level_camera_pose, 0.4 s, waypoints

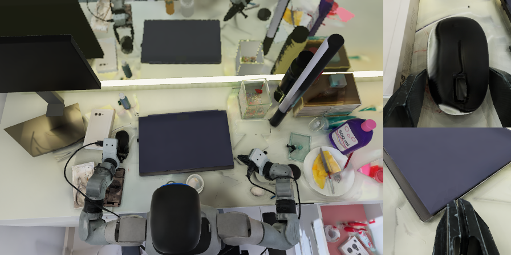R 174 985 261, -75 47 47, 54 0 84, 0. L -289 1020 316, 8 61 79, 99 0 -10, 55. Camera 1036, -1 93 36, 100 1 0
R544746315425547547554500584000 L428755329508561579599500490055

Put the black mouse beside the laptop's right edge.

L430750329512561579599501485014
